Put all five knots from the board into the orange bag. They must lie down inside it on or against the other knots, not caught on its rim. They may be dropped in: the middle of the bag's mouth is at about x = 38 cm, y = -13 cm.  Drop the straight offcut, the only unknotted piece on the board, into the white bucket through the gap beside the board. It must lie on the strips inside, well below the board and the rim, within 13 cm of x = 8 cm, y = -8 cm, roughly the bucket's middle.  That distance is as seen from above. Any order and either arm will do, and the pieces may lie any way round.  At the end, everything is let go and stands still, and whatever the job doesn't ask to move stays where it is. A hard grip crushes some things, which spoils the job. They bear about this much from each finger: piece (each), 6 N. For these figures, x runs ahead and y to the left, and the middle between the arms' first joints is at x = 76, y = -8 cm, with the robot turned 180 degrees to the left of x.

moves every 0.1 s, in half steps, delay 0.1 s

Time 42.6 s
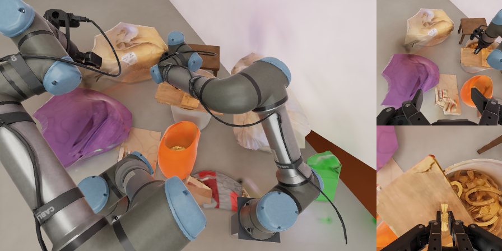C561 R494740447500600499572500569016 L419639384503588548600500492087

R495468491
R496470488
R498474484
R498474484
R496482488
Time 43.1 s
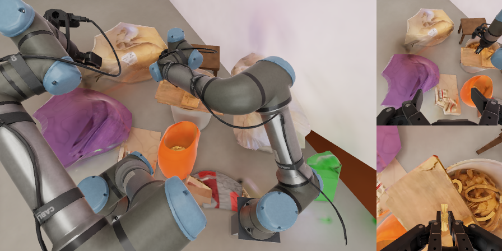C561 R493735445500600499572500569016 L419639384503588548600500492087

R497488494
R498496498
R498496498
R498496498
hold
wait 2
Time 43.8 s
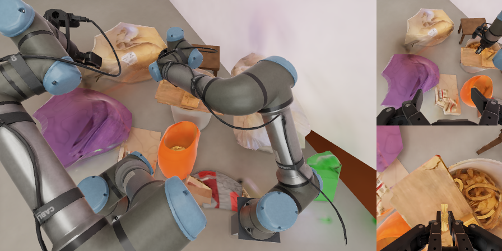C561 R493734444500600500572500569016 L419639384503588548600500492087

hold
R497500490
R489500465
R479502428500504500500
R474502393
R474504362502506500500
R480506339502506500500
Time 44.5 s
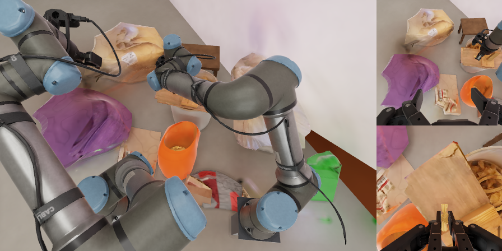C561 R489734426500600499574500567016 L419639384503588548600500492087

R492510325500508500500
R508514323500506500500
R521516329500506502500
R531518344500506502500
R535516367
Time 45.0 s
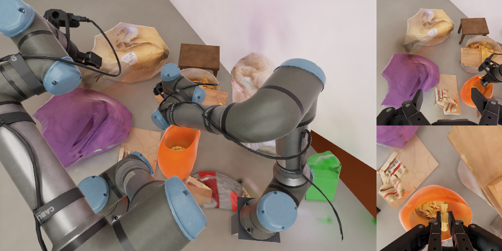C561 R491737387500600500577500563016 L419639384503588548600500492087

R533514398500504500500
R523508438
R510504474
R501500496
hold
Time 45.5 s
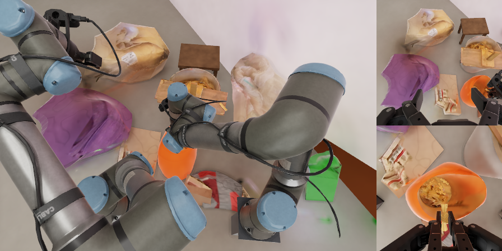C561 R496739373500600500579500562016 L419639384503588548600500492087

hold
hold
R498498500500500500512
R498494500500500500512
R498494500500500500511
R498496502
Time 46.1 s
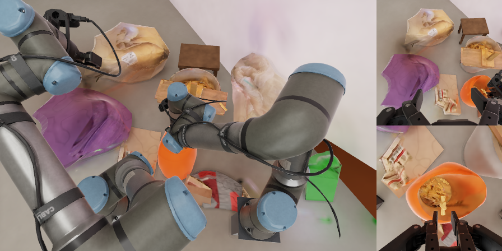C561 R496739373500600500579500562028 L419639384503588548600500492087

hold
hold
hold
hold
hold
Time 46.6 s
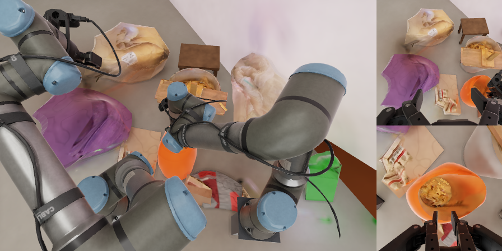C561 R495738373500600500578500562028 L419639384503588548600500492087

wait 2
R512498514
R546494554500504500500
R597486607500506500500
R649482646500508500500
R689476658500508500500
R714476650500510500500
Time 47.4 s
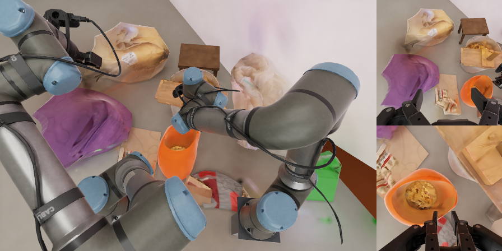C561 R519735396500600500581500559028 L419639384503588548600500492087

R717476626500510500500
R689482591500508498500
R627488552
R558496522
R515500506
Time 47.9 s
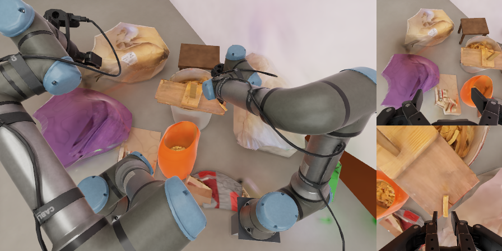C561 R555731416500600500584500554028 L419639384503588548600500492087

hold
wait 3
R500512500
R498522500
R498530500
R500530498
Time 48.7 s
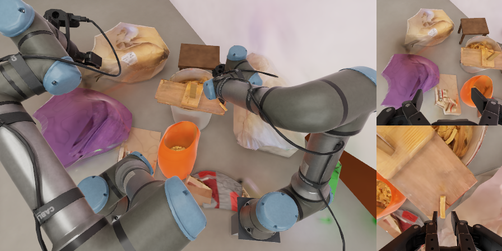C561 R555734416500600500584500554028 L419639384503588548600500492087

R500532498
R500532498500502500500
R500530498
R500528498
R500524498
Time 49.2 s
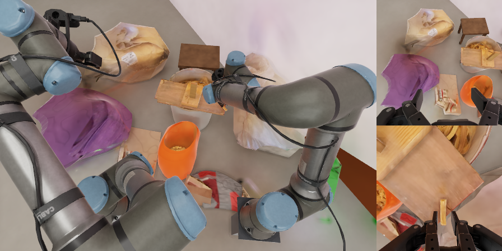C561 R555741416500600500584500554028 L419639384503588548600500492087

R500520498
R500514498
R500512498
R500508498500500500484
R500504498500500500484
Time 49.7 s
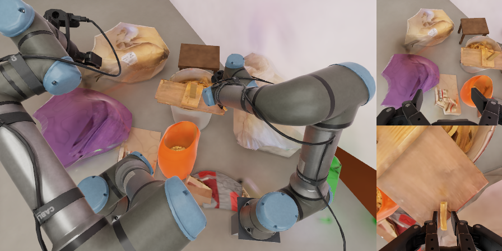C561 R555744416500600500584500554026 L419639384503588548600500492087

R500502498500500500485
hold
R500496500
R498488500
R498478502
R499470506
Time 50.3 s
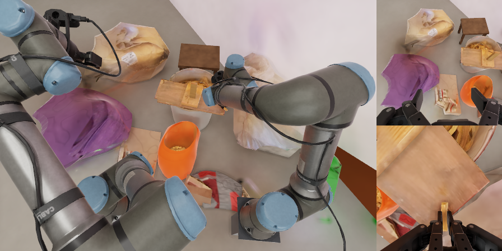C561 R555743415501600499584500554012 L419639384503588548600500492087

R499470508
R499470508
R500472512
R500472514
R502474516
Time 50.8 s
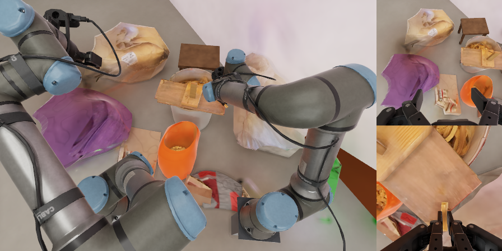C561 R555737417501600499584500554012 L419639384503588548600500492087

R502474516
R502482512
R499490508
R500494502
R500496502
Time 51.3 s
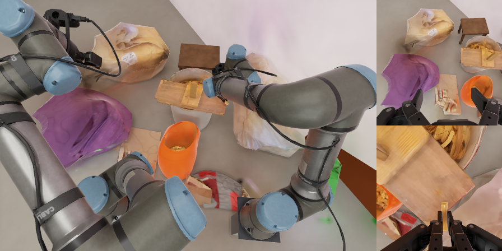C561 R555734419501600500584500554012 L419639384503588548600500492087

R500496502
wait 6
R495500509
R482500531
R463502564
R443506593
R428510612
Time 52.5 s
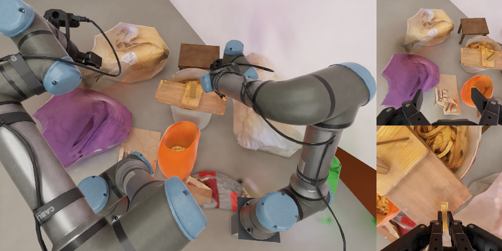C561 R550733430500600500584500554012 L419639384503588548600500492087

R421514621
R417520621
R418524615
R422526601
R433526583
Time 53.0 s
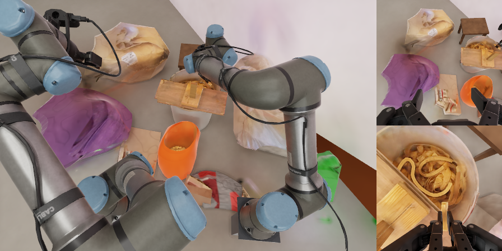C561 R532736457500600500584499554012 L419639384503588548600500492087

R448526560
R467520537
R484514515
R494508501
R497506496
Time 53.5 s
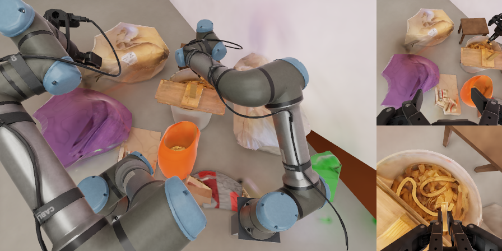C561 R526739465500600500584499554012 L419639384503588548600500492087

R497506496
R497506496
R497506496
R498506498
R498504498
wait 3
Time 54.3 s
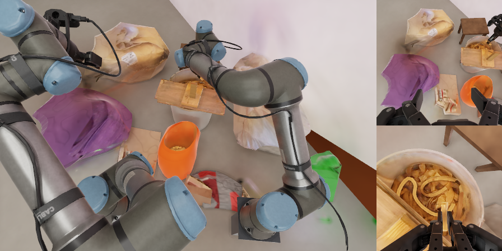C561 R525740465501600500584500554012 L419639384503588548600500492087

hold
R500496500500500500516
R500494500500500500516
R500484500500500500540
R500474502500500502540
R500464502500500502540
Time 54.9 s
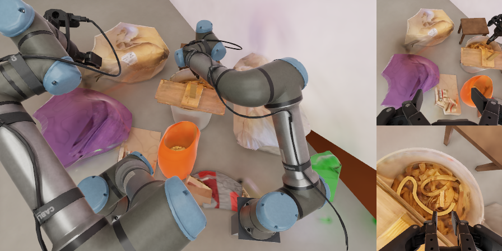C561 R525738465501600499584500554042 L419639384503588548600500492087

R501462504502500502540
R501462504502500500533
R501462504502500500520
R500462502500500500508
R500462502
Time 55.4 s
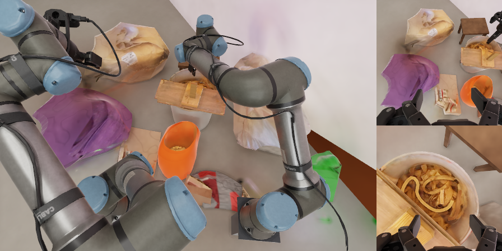C561 R525732465500600499584500554087 L419639384503588548600500492087

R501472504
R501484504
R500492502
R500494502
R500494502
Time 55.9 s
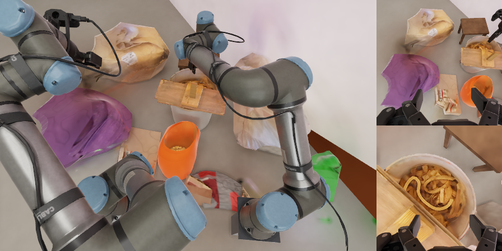C561 R525729465500600499584500554087 L419639384503588548600500492087

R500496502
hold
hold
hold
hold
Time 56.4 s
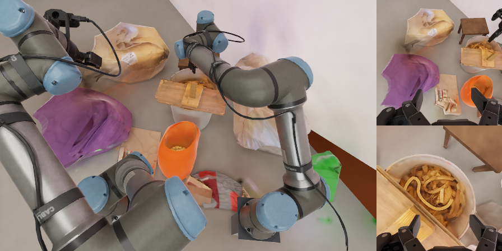C561 R525728465500600499584500554087 L419639384503588548600500492087

hold
hold
hold
hold
hold
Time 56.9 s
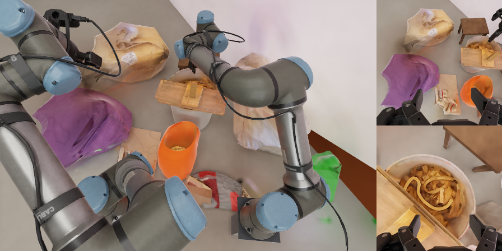C561 R525728465500600499584500554087 L419639384503588548600500492087

hold
hold
hold
hold
hold
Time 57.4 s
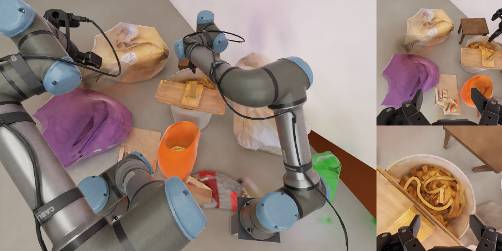C561 R525728465500600499584500554087 L419639384503588548600500492087

done
